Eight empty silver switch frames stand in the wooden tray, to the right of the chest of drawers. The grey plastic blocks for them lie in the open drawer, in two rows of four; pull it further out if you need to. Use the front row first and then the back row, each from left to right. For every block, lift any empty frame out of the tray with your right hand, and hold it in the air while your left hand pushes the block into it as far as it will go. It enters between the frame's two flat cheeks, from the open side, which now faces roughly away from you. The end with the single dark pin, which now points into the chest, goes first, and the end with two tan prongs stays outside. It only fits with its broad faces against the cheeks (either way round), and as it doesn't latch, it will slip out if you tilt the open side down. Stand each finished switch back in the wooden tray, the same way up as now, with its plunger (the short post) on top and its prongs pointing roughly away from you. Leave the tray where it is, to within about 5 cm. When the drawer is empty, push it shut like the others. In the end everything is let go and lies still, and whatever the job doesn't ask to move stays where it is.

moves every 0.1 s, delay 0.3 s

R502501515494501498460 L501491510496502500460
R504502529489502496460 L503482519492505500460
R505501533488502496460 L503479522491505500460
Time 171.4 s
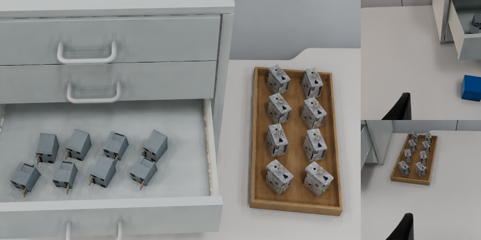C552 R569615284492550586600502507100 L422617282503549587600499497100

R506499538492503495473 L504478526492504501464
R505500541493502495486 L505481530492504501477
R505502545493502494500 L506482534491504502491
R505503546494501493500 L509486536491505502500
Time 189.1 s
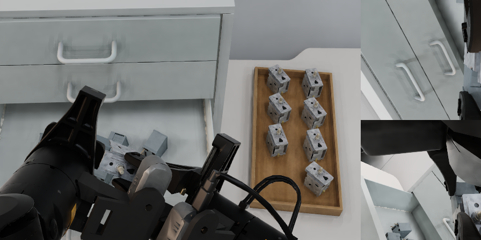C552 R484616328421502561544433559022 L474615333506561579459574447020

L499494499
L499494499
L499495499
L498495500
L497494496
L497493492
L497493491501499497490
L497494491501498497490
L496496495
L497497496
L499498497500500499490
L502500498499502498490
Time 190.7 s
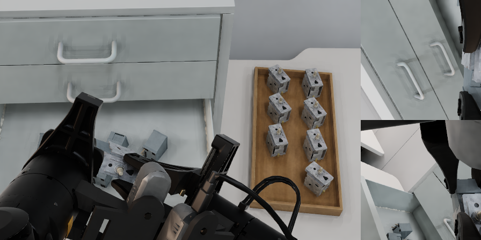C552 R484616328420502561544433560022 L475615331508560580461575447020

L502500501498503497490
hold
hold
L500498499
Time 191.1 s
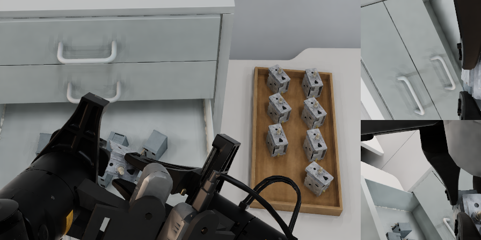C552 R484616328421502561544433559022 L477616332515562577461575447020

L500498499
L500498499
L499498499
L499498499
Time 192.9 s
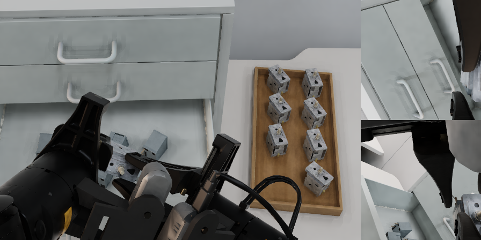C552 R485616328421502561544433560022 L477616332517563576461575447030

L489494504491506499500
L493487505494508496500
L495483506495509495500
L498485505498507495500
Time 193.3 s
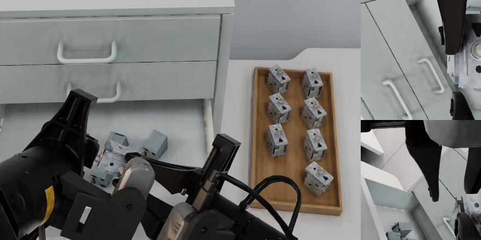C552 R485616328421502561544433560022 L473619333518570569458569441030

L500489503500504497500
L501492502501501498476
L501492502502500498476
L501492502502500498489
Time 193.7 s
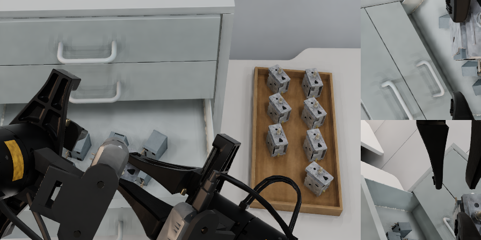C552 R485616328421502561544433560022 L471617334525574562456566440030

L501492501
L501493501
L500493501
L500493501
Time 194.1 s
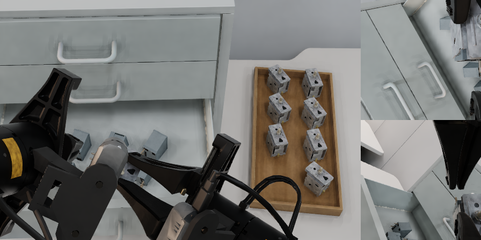C552 R484616328421502561544433559022 L472616334526574562455566440003

L506496501
L511499500
L514501500
L515504501
L514505501
L513505501
L508502502
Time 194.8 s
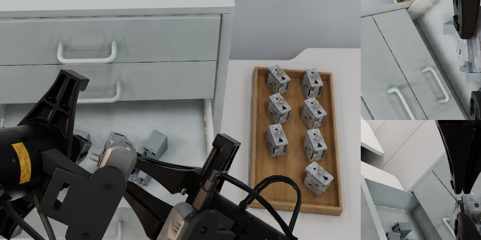C552 R484616328421502561544433559022 L474616333527573563456568441003

L506501502
R499498499 L501498502
R499498499 L498497502
L495496502
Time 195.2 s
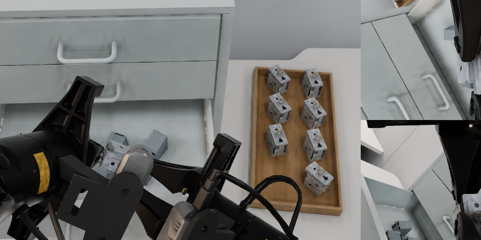C552 R485617328421503561544433560022 L477618333527573563457568441003

L494494502
L492493502
L492491502
L492491501
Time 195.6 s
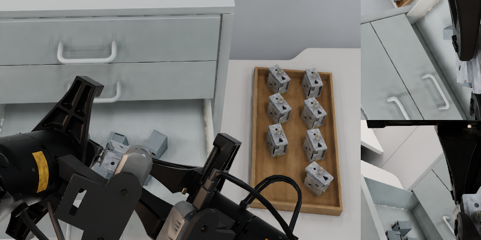C552 R485616328421503561544433560022 L476618333527573563455567441003

L494493501
L496494500
L497495500
L498495500
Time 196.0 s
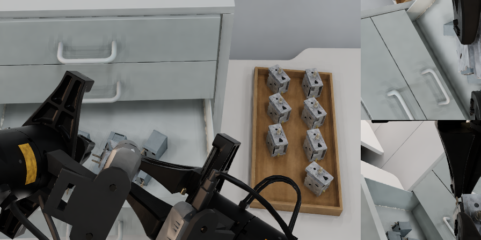C552 R485616328421503561544433560022 L474617334527573563455568441003

L498495500
L498495500
L498495500
L498496500
L498496500
L498497500
L498498500
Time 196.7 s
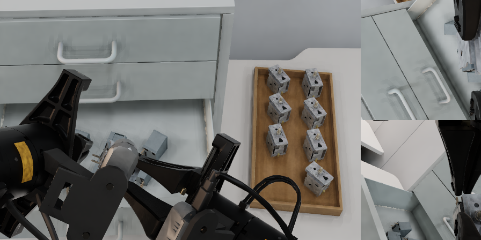C552 R484616328421503561544433560022 L474616334527572563456568441003

L499498500
L499498500
L499498500
L499498500
L499498500
L499498500
L499498500
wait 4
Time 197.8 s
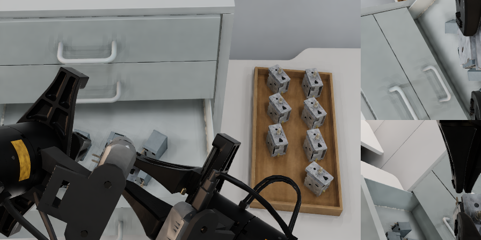C552 R484616328421502561544433559022 L474616334527572563456568441003

hold
R513506505498502500490 L493496501
R525512510496504501490 L487493501
R533516518493508501490 L489494501500500500530
R535518524490511501490 L495497500500500500530
R529516522490511501490 L499500500500500500517
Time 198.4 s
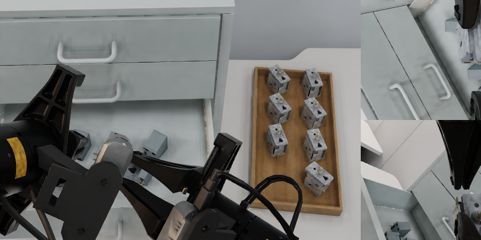C552 R486616329422502562545433559022 L472615334527572563456568441003

R530517523489512501490 L498503503497495498500
R533520526487514501490 L495506505494490495500
R532520524487513501490 L494507506493488493500
R533523524486514501490 L495512508492486492500
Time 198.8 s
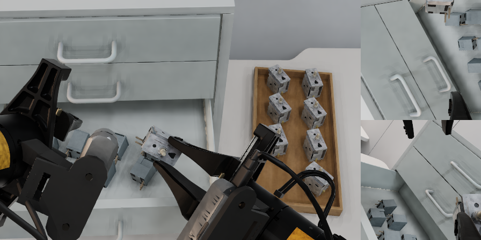C552 R496619336429505570553439558022 L470613335527572564457568441032

R535524524485515502490 L496515508491485492500
R531523520487513502490 L497514507491486493500
R532525520486514503490 L496514507491486493500
R533528520485514503490 L496514508491484492500
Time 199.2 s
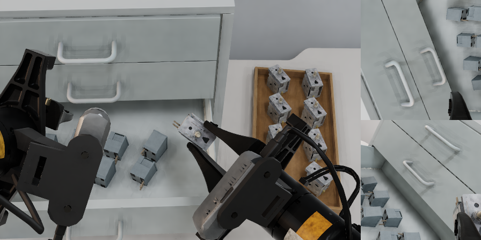C552 R504623343438511578562445557022 L468613336525573563467568434032

R528526516486512503490 L497513506492487493500
R529529516485513504490 L497514506491485492500
R531531516484514505490 L497515507490484492500
R525527513487512503490 L498513506492486493500
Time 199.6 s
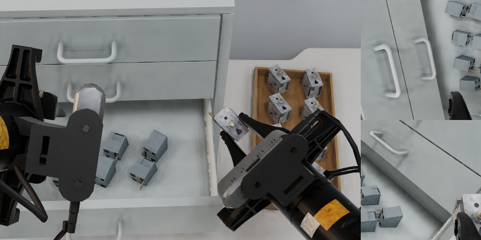C552 R516628350451519585573456552022 L467616338521577560486564424032

R526530512485513504490 L498514506492485493500
R528533512483514506490 L498515506491483492500
R530539512481516508490 L497517507490480490500
R530543510480517508490 L496518507489479490500
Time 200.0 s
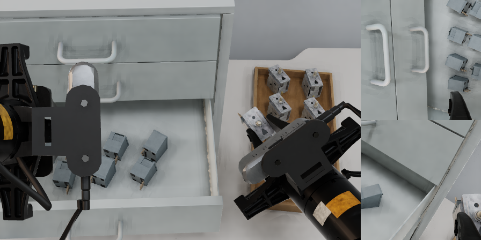C552 R523634354461527588582466547022 L466618340519580558502558419032

R526545507479517508490 L497518506489478490500
R523546505479516509490 L497518506489478490500
R519548502479516510490 L497518506489477490500
R516549500479516510490 L497518506490477490500
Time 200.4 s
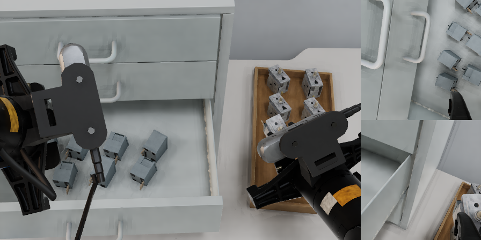C552 R532644358474541588592481536022 L465622342515583553526549417032

R511536498484511506490 L497518505490477490500
R507523497490506503490 L497518505490477491500
R505512497495502501490 L497518505490477491500
R503509498497501500490 L498519505490477491500
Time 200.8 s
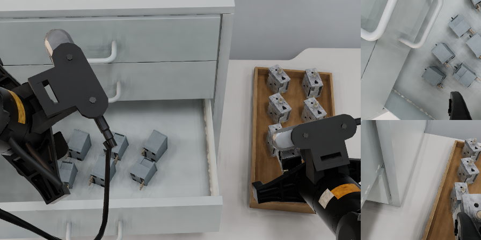C552 R538657359484555582598497521022 L464626344512587548551536422032

R503509498497501500490 L498519504490477492500
R502509498497500499490 L498519504491477492500
R503508498 L497519503491477493500
R503508498 L497518503491476493500
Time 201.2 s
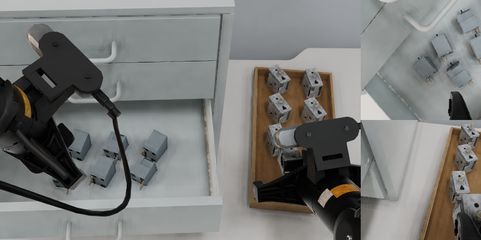C552 R538659359486558580598500518022 L463629346510590543569525433032

R503508498 L497518503491476493500
R503509498497500500490 L498518503491476493500
R503509497497500500490 L498521503491477494500
R502507497 L498524502491478495500
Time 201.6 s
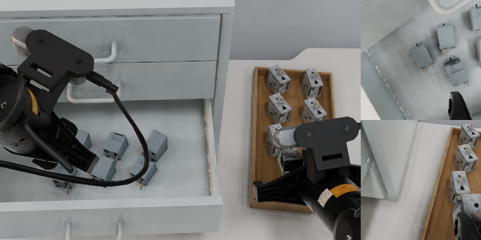C552 R538659359486558580598500518022 L462634347507593537588512453032

R501506497 L498525501492485497500
R501506497 L499524500494491498500
R501506497 L499521500495496500500
R501507497 L500518500496497500500
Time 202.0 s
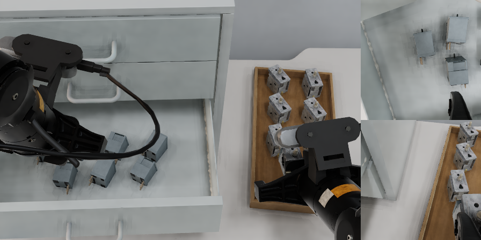C552 R539660359486559580599501517022 L461638348505595531596504473032

R501507497 L500518500497498500500
R501506497 L500517500497498500500
R501506497 L500517500497498500500
R501506497 L500518499497498500500
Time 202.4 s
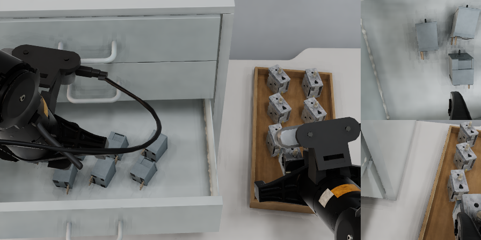C552 R539660359486559580599501517022 L461643348504596526598501480032

R501506497 L500515499
R501506497 L500513499
R501506498 L500511499
R501505498 L500510499
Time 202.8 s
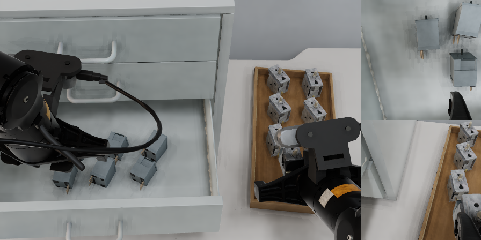C552 R539660359486559580599501517022 L461645349504597525598501482032

R501503498 L500510499
R500502499 L500510499
R500502499 L500510499
R500502499 L500510499
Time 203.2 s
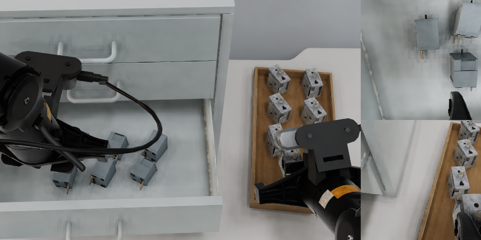C552 R539661359486560579598500518022 L461646349504597525598500482032

R500502499 L500508499
R500502499 L500505500
L500502500
hold
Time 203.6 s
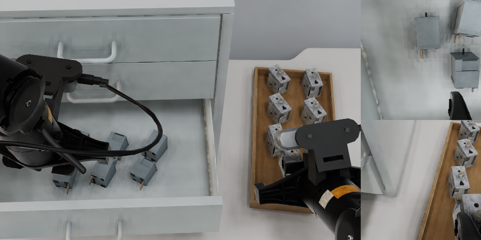C552 R539661359486560579598500518022 L461647348504597524598500482032

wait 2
R500514502496500499490
R500527505492500498490
R500533506491500498490
R501532507492500498490
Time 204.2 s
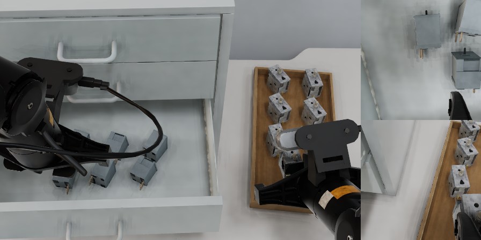C552 R539662359486561578598500518022 L461648348504597523598500483032

R501524506495500499490
R500518505
R500512505
R499509505
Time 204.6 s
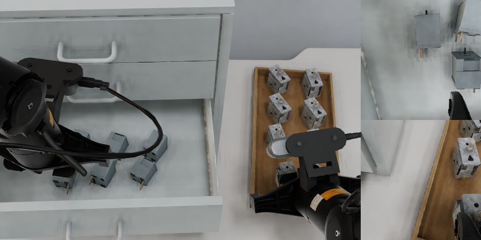C552 R539673359487569572598500518022 L461648348504597523598500483032

R499503505
R500501504
R500501502
R500501502
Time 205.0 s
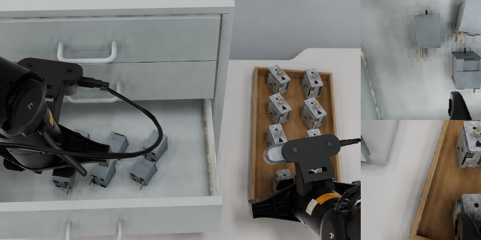C552 R539678360487570570598500518022 L461648348504597523598500483032

R500501502500500500520
R500501501500500500520
R501501501500500500516
hold
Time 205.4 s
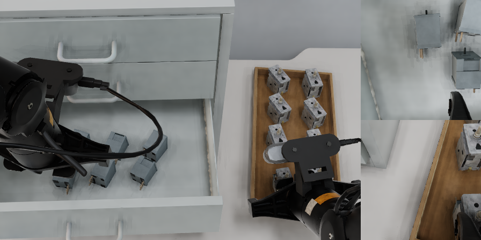C552 R539678360487569571598500518024 L461648348504597523598500483032

hold
hold
hold
hold
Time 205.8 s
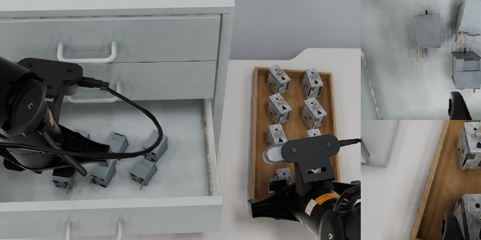C552 R539678360487570571598500518041 L461648348504597523598500483032

hold
R500485494
R501470487501499500500
R500471491503495499500
R499479498504491498500
R500491507506487497500
R504496513507485498500
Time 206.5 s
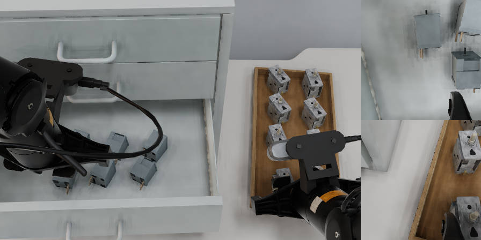C552 R540674359487569571598500518041 L461648348504597523598500483032

R509495514508485500500
R512495514508485501500
R515494509506485502500
R516494505505485503500
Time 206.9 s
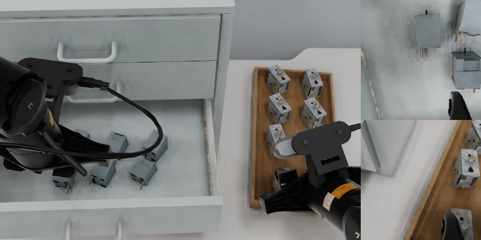C552 R541670361479565573595496531041 L461648348504597523598500483032

R518496498503486503500
R517498494502487503500
R512498493501490503500
R509499492500492503500
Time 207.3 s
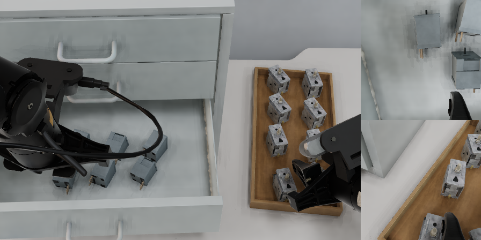C552 R547668364466560573589496545041 L461648348504597523598500483032

R506499493499493502500
R506500493499495502500
R505500494499495501500
R505499494499496501500
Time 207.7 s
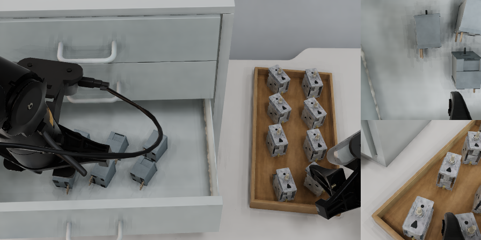C552 R552668362456558569584498555041 L461648348504597523598500483032

R505499494499496502500
R505499494500496502500
R503498497500497502500
R501499499
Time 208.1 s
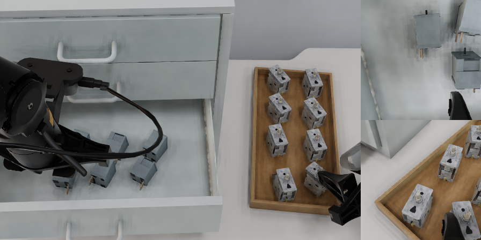C552 R554669360452559565581500559041 L461648348504597523598500483032

hold
hold
hold
hold
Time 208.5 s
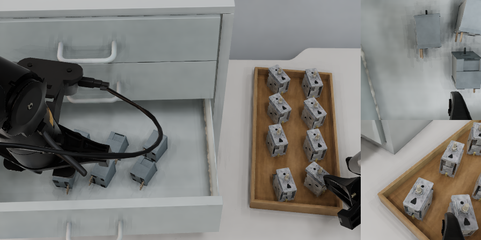C552 R555669358450559564579501561041 L461648348504597523598500483032

hold
hold
hold
hold
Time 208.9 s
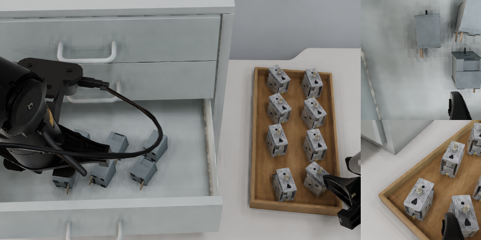C552 R555668359449558564579502561041 L461648348504597523598500483032

R498508503500499500500 L500509500499500501500
R496514506500497500500 L500516500497500501500
R495515507500497499500 L500518500497500501500
R494514506501497499500 L500518500497500500500
R494512505501497499500 L500515500497500500500
R494510504 L500513500
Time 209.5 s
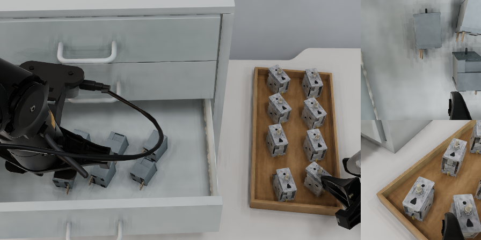C552 R555671360448558563578503562041 L461650348503597522598501483032

R495507503 L500510500
R495506503 L500510500498500500500
R495506503 L500510500
R495506504 L500510500
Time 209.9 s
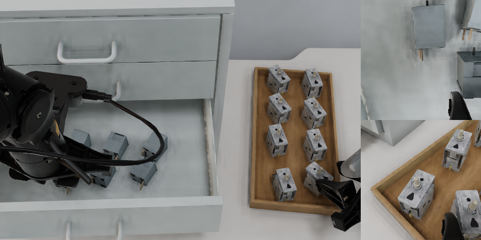C552 R554676361447559561577503564041 L461655348503598520599501483032

R495506504 L500510500498500500500
R496504503 L500508499
R496502501 L500505499
R497500501 L500503500
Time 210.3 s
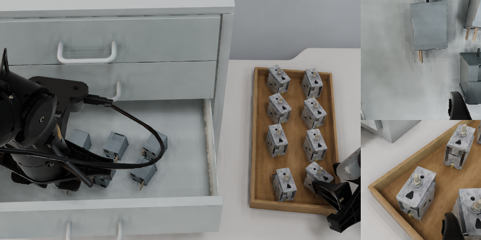C552 R554678362447559561577503564041 L461657348503598519599501483032

R497499501 L500502500
R497499500 L500502500
R497499500
R497499500
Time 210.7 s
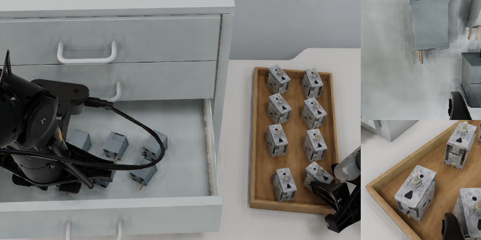C552 R553679362447558561577502564041 L461658348502598518599501483032

R497499500
R497499500
R497499500
R497500500
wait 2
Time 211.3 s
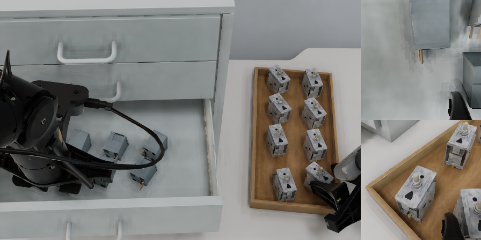C552 R553679362447558561577502564041 L461659348502598517599500484032

hold
hold
R500500499500500500460 L500500500500500500468
R500500499500500500460 L500500500500500500468
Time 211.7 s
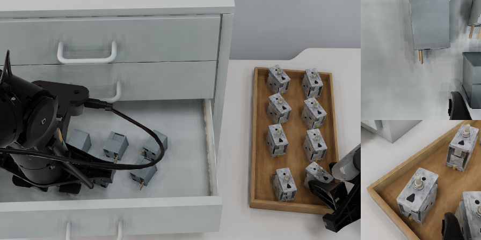C552 R553679363447558562577502564041 L461659348502599517599500483032

R500500499500500500474 L500500500500500500481
R500500499500500500475 L500500500500500500481
R500500499500500500475 L500500500500500500482
R501483498502500502490 L501480501503500500490
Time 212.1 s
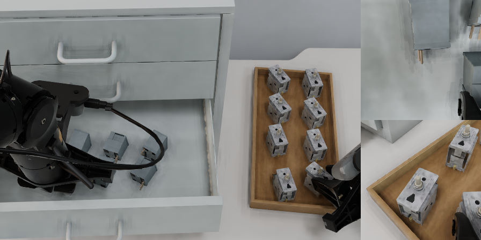C552 R553679363447558562577501564026 L461659348502599517599500483019

R502465497504500504490 L501460502507500499490
R498448495509499506490 L500447502509501499490
R493439495513497507490 L500440501511503500490
R485445494514496504490 L499454499509507503490
R479453494513495501490 L498469498506510505490
R476460494513494499490 L497479498504512507490
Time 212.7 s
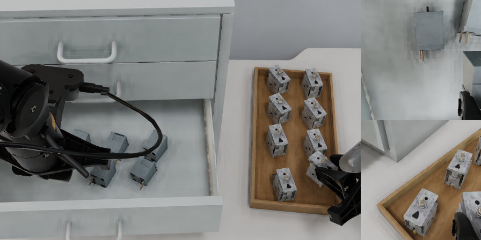C552 R552668362445552565576500565026 L461650349504597523599499483019

R472462493513494499490 L497483498504514508490
R470463493514494499490 L498484498504515508490
R469464492514495498490 L498485499504515509490
R480475495510497499490 L498488499503510506490
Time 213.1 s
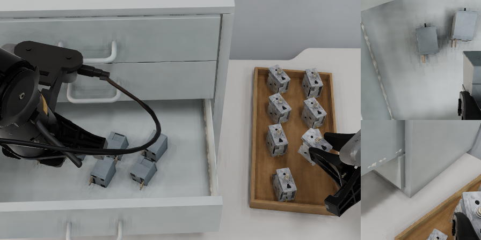C552 R546655361440543568573493568026 L461641349504596528597503476019

R480476494509497499490 L498487499503511507490
R476474492510496499490 L499486499503512507490
R470469489513495499490 L499485499504514508490
R479477492510496500490 L499486499503511506490
